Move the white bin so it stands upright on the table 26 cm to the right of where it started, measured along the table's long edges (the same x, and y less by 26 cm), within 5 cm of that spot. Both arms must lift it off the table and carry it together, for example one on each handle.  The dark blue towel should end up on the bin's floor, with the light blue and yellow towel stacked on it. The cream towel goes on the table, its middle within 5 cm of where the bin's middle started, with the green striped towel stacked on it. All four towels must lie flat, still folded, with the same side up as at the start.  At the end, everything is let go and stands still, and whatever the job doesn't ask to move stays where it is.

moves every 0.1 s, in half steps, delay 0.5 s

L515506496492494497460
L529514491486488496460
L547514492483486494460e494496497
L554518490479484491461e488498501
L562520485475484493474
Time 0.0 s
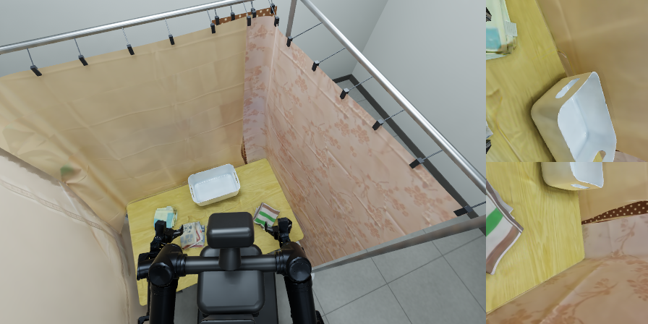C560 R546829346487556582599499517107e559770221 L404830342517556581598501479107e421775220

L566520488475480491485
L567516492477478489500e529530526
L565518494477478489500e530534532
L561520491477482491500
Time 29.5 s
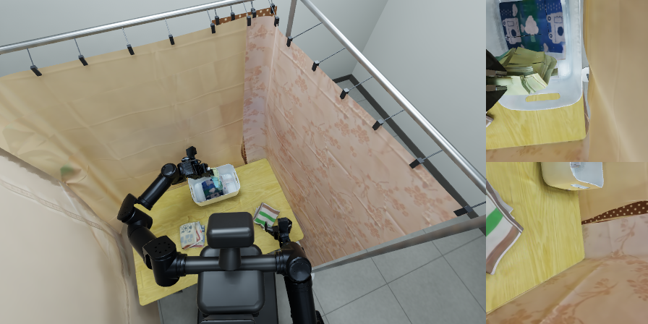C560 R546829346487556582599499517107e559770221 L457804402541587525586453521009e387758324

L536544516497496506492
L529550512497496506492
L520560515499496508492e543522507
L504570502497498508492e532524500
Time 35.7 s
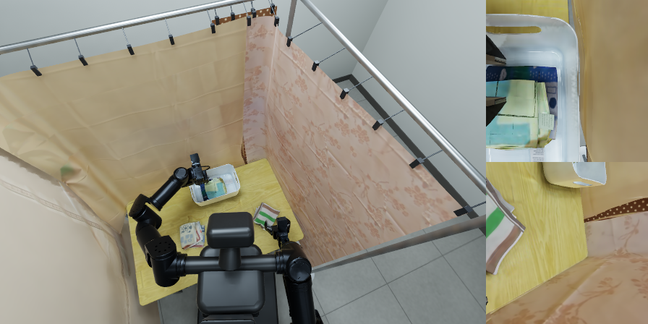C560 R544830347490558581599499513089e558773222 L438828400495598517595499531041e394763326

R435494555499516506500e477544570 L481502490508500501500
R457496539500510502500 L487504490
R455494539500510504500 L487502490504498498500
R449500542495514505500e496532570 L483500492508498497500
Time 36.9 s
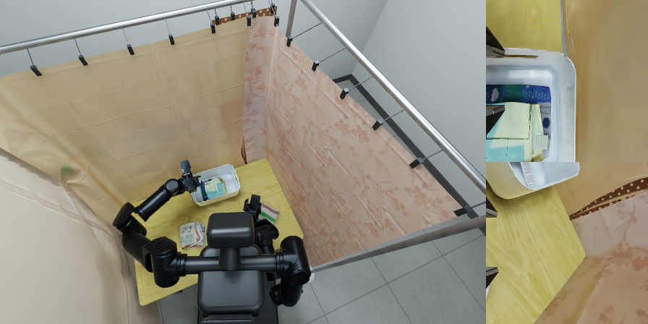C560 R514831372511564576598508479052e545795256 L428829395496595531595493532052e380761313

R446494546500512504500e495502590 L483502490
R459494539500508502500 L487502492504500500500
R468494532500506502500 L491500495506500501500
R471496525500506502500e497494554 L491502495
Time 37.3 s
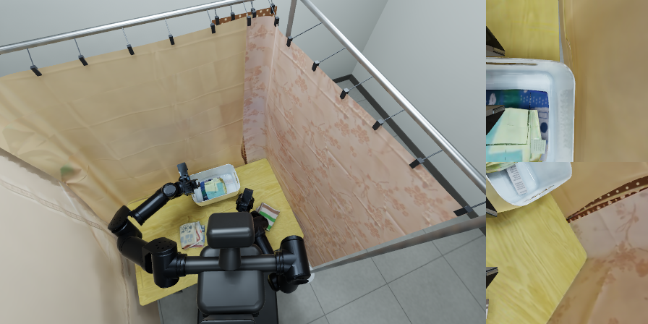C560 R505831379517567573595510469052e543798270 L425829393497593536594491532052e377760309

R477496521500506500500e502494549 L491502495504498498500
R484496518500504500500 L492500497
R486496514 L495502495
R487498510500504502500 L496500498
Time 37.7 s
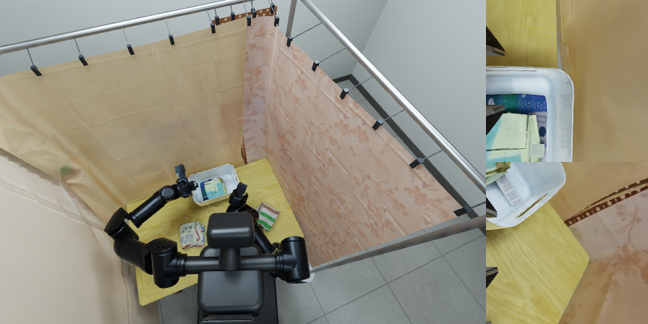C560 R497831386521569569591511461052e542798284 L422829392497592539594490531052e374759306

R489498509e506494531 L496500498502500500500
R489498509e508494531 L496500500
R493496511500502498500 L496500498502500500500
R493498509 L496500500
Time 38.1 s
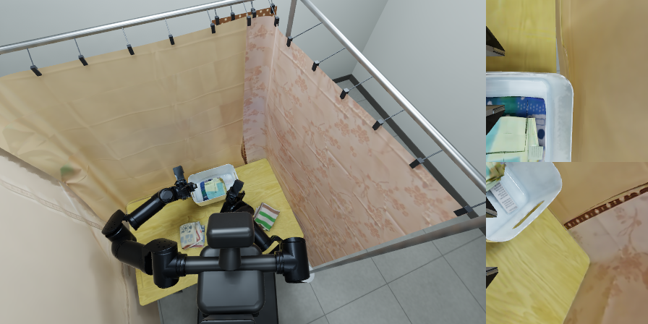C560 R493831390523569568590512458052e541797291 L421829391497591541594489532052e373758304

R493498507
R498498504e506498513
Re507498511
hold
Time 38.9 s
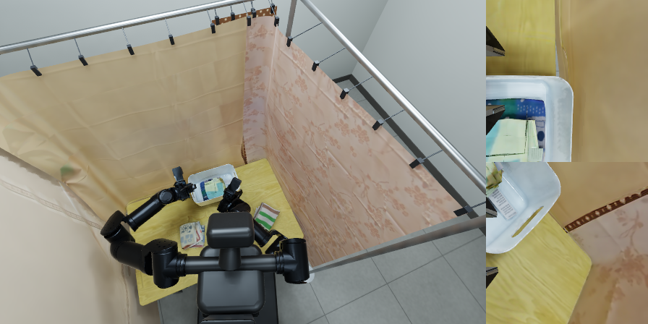C560 R490831392524570567588512455052e540796298 L420829390497590543594489531052e372758303

R505542513 L498544502
R504538515e508494521 L502544504
R505532513e511494526 L502538504
R505518513 L502526502
R503514508 L502520500
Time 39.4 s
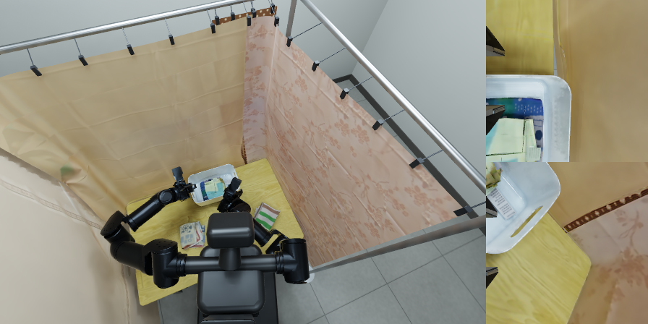C560 R490833393524570567588512455052e541796298 L419831391497590544594487531052e372758303

R501514508 L502518502
R501514506e509494521 L502518502
R499510506e511492524 L504516500
R505508509 L502514500
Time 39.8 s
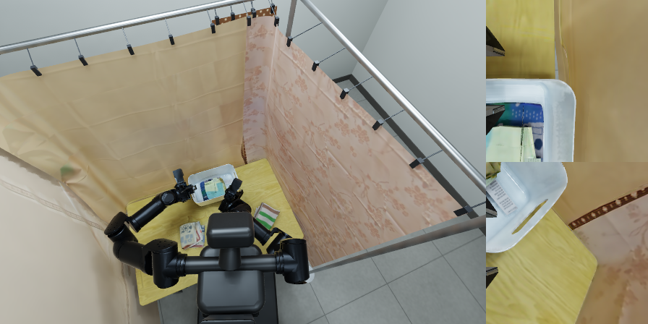C560 R491840395525570567588512455052e542795301 L419838392497590544594487531052e374761303

R503510506 L502514500
R502510504 L502514502
R500508504 L504512500
R498504504500500500460e506494517 L504508500500500500460
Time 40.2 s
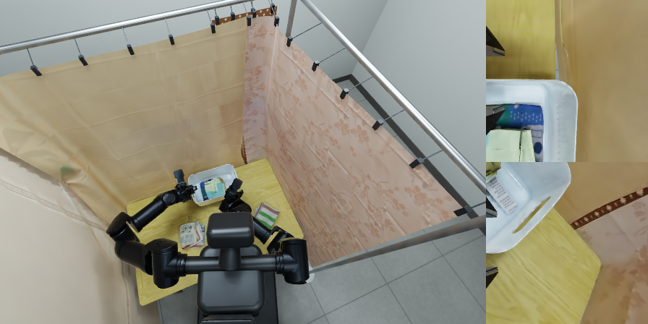C560 R491843396524571567588512455052e543794303 L419841393497590544594487531052e375762304

R498500502500500500460e508494515 L502504498500500500460
R502496504502500498460 L502504498500500500460
R502500500500500500477 L502502498500500500478
R498502498500500500480 L506500499500502498492
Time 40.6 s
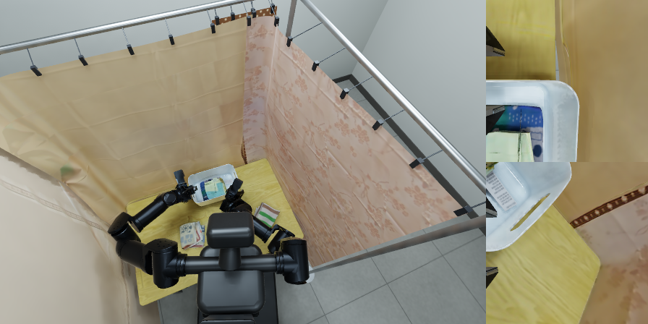C560 R492845397525570567588512455052e543794305 L419843393497590544594487531052e376763304

R498502498500498500480 L508500499
R498502498500498500480 L508500499
L506500499
L506500499
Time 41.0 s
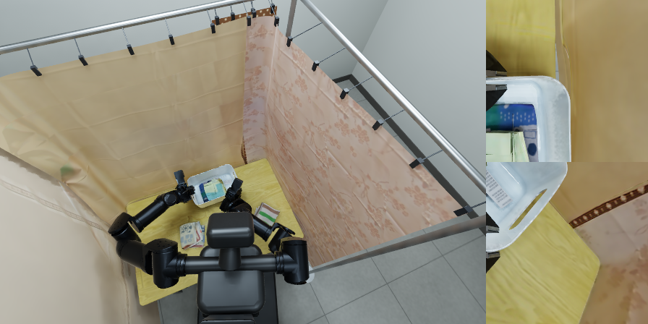C560 R492845398525570567588512454020e544793306 L418844394496590544594488532007e376763304

L506500499
L506500499
L504500498
L504500498
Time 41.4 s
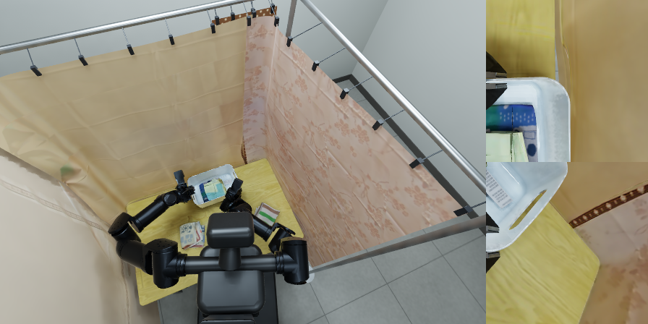C560 R492845398525570567588512454020e545793307 L418844394497590544594488532006e376763304

L504500498
L504500498
L504500498
L504500498
L504500498
L504500498
L504500498
L504500498
R498480498 L504480498
R498460498 L504458498
R521444513 L526442515
R543442525 L551438530
R562460534 L568456538
R566480534 L574476539
R563490530 L570488535
R563492530 L569490533e550532532
R565492532 L570492535e554532533
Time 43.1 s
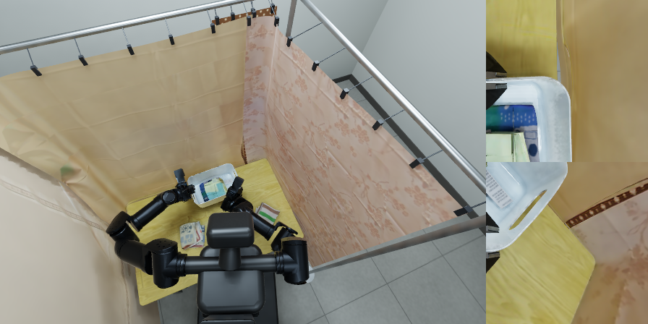C560 R495839398525571566589511455020e548793307 L421838393497590542594489531006e376762305

R563492532 L569494531
R563492530 L569492531
R565492532 L572492535
R563492532 L571492533
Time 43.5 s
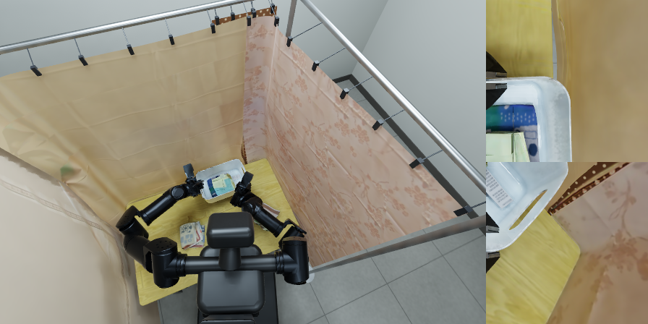C560 R508836403525570567588512455020e558791308 L434835399497590543594489531006e383766312

R563492532 L569492533
R565492532 L573492533
R563492530 L569490533
R563496530e518492500 L569494533
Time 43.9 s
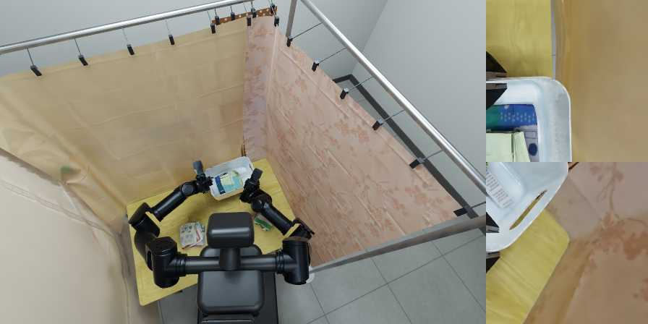C560 R521836408525570566588511455020e566789309 L447835404497590543594488531006e393771318

R559500529e514494500 L565498530e567504526
R551502524 L557500527e560502521
R532512516 L540512517
R519518512 L527518513
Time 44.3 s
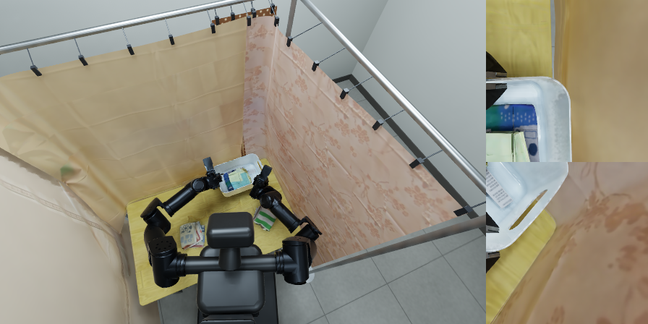C560 R534836414525570567588511455020e573787310 L460835410497590543594488531006e404772325

R511520509 L517520510
R505514509 L513512508
R499510506 L507510507
R497508506 L505508507
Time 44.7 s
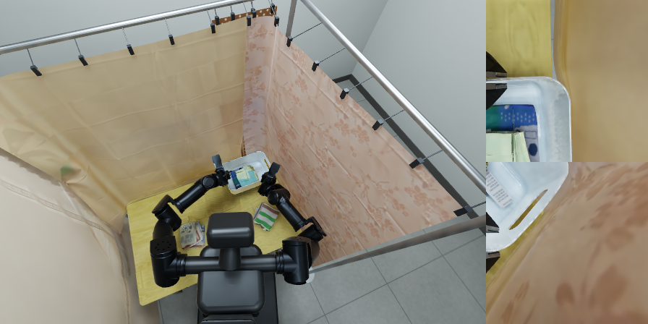C560 R545837418525570567589511455020e576785310 L471836414497590544594488531006e415773329

R496508503 L503508504
R496506503 L502506504
R496508503 L502508504
R496508503 L504508502
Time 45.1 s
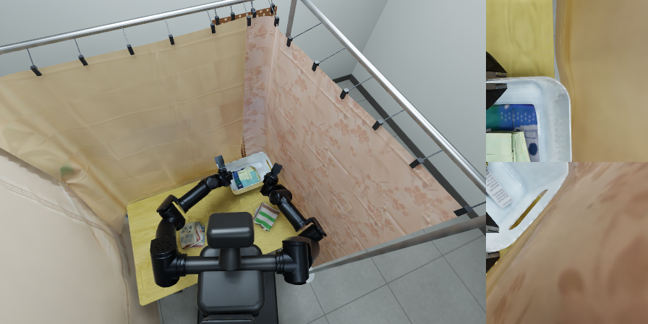C560 R548842419525570566589511455020e576785310 L473840415497590544594488531006e419773330

R496508503 L504508502
R496502503 L504504502e499494506
R496500502 Le497492506
R494500501
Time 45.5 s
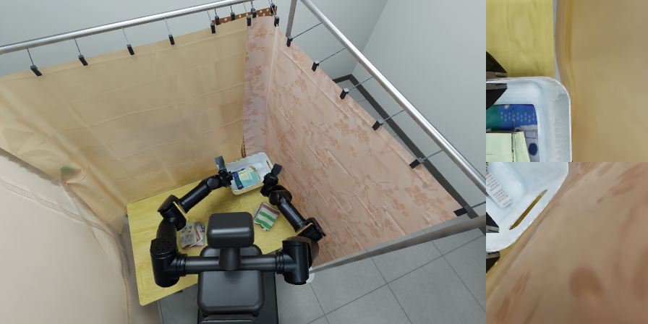C560 R548844420525570567588511455020e575785310 L474843416498590544594488531006e420773330

R494500501
R494500501
R494500501
R494500501
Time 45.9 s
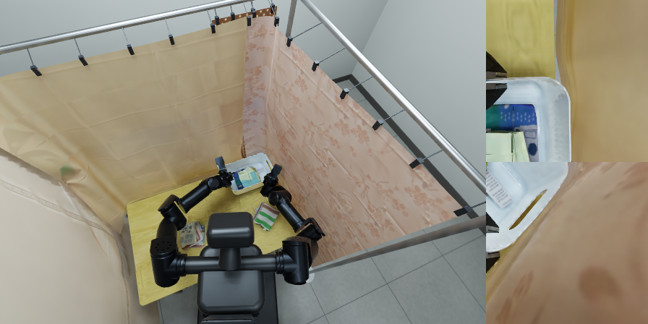C560 R548845420525570567588512455020e575786310 L474844416497590544594487531006e421773331

R494500501
R494500501
R494500501
R494500501
R494500499
R494500499
R494500501500500502514 L502500500500498500521
R494500501500500502506 L502500500500498500521
R494500499500500500505 L500500500500498500517
R504494502 L488500503500496502505
R504494502 L486502502
R504496502 L488502503
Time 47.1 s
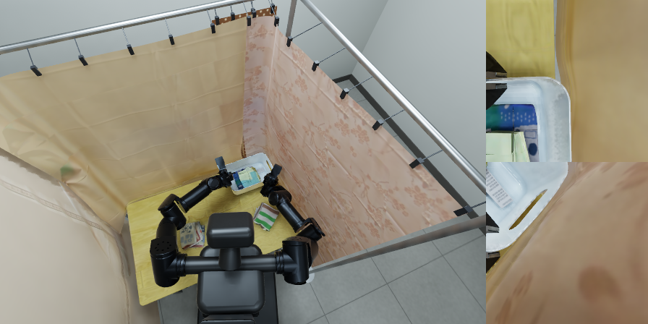C560 R548845420525570567588512455020e575786310 L474844416498590544594487531007e421773331

R504496502 L492502501
R501480494 L495484495
R496464485 L497468490
R493450477 L502448486
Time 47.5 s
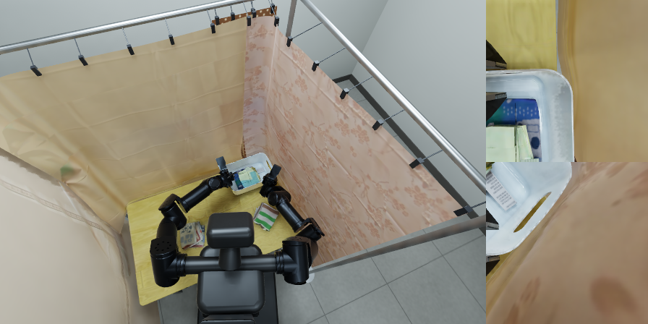C560 R547846420524570567589512455027e574786310 L476844416499590544594486531026e421773331

R489444471 L504442482
R490440469 L504438482
R492442467 L504438480
R496466479 L503462488
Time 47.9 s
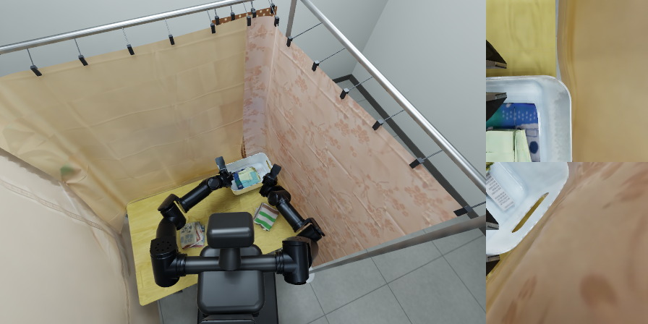C560 R547843419525570567588512455027e575786310 L474842415497590544594488532026e420773331

R501490494e499504492 L502486498
R502502496e495506495
hold
hold
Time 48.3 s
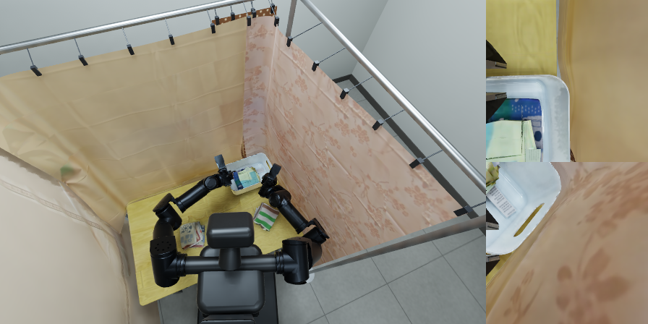C560 R544832413525570567588512455027e579785307 L474831411497590543594488532026e415772330

hold
hold
L485506478498502500514
L467512458494504499514
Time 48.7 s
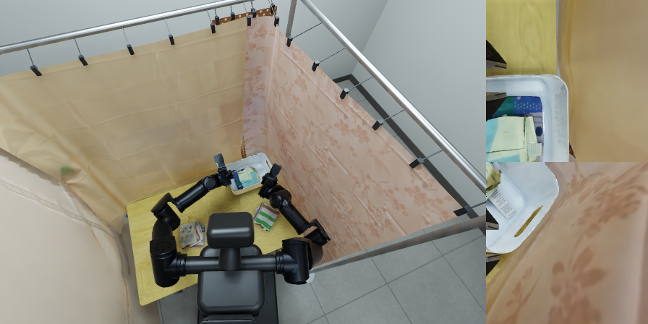C560 R544828412525570567588512455027e580785305 L475827411497590544594487532026e413772329

L454520444492506499510
L454518444492504499500
L455518442492504499500
L472512462494504499500
L472512462494504499500
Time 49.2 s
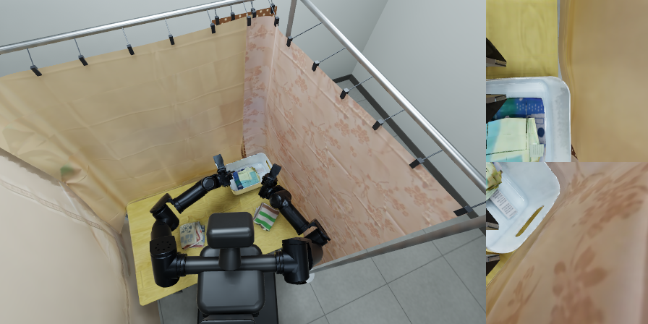C560 R544829411525570567588512455027e580785305 L473828408498590543594487531033e411772328

L467512454494504497500
L453520442492504499500
L469514460494504499500
L471512460494504499500
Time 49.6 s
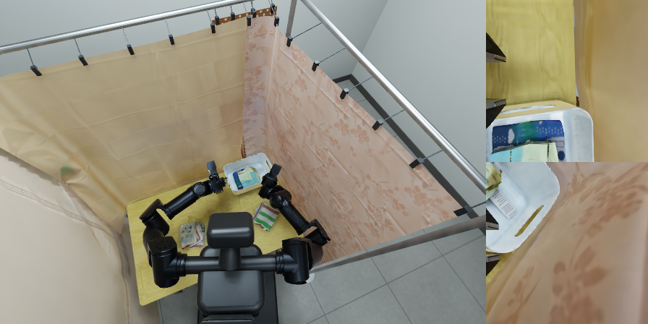C560 R544829411525570567588512455027e580785305 L464831398500592538595488529039e400773321

L466514451492504497500
L453520442492504499500
L469514460e464482478
L471512460494504499500e466480478
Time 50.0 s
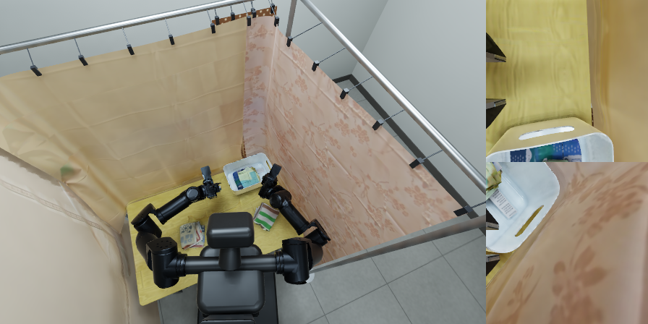C560 R544829411525570567588512455027e580785305 L457834389501594534596489527039e393773315

L464512451492506497500
L453518442492504499500
L469514460494502499500
L473514458494504499500
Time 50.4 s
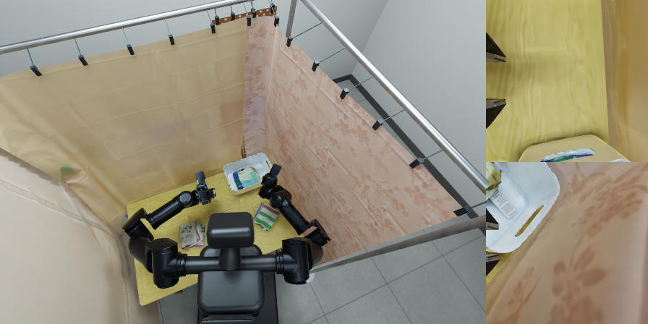C560 R544829411525570567588512455027e580785305 L449836380503595530596489526039e385771309

L464514451492504499500
L453518440490504499500
L469512460494504499500
L469512460494504499500
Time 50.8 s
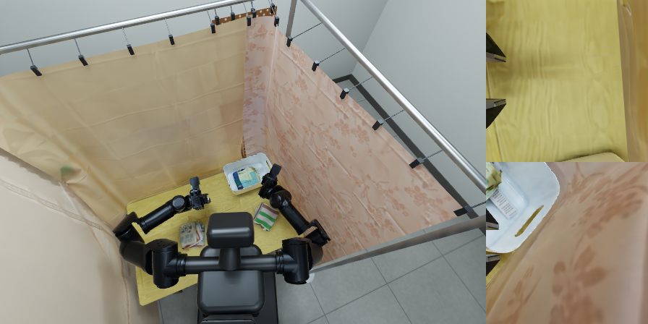C560 R544829411525570567588512455027e580785305 L442839371505597525597489523039e378766303

L466514451494504497500
L451518440492504499500
L469512458494504501500
L469514458492504501500
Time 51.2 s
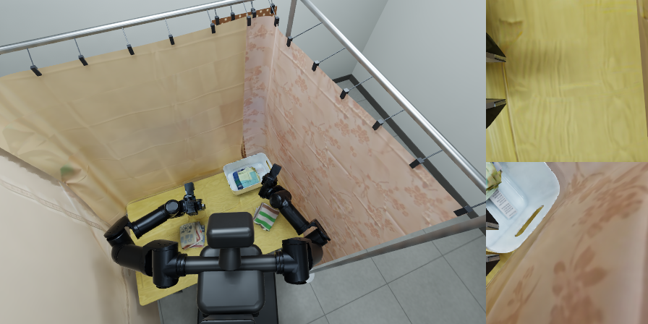C560 R544829411525570567588512455027e580785305 L435842362506598520597489522039e372762298

L466516450492504497500
L451520438490504499500
L467514456494504501500
L469514458494504501500
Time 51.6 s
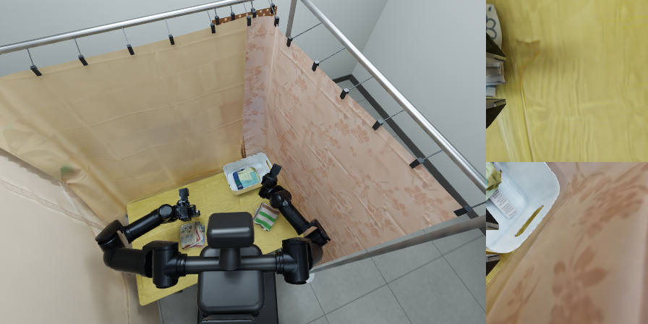C560 R544829411525570567588512455027e580785305 L427844353508598516597489519039e367756292

L468514452492504497500
L460516447492504499500
L467514456494502501500
L474510463494502499500
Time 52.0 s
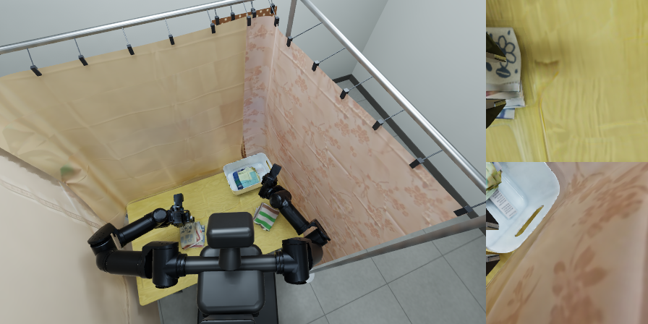C560 R544829411525570567588512455027e580785305 L420847344509599511598489517039e364750288

L482508470494502499500
L483508476
L486508480496502500500
L488506482
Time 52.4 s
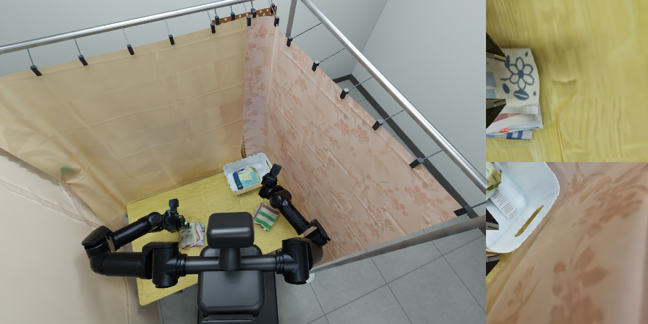C560 R544829411525570567588512455027e580785305 L413849336510599507598489516039e362745285

L490506487
L492506487
L494504487
L494504487498502500500
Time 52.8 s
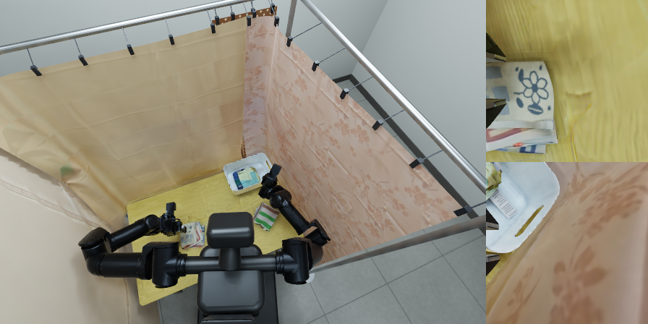C560 R544829411525570567588512455027e580785305 L410850331510599504598489515039e361742283

L495504489
L497504494
L497502496
L498502496
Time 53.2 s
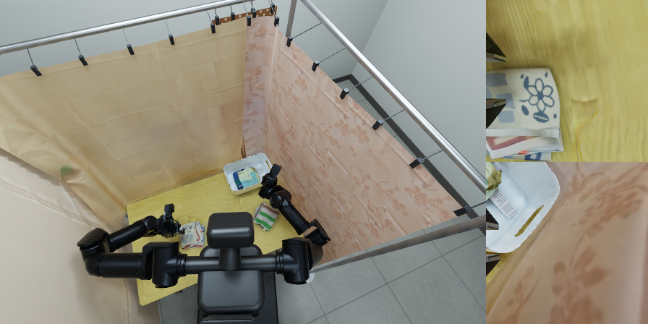C560 R544829411525570567588512455027e580785305 L408851329510599503598490514039e360741282

L498502496
L500502496
hold
hold
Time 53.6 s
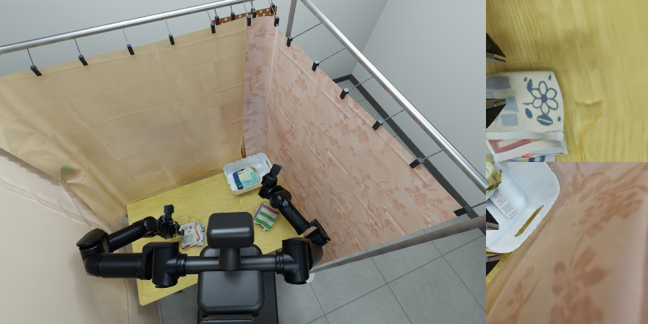C560 R544829412525570567588512455027e580785305 L407851328510599503599489514039e360740282

hold
hold
L500518500498498500500
L502534498498494498500
L504542497
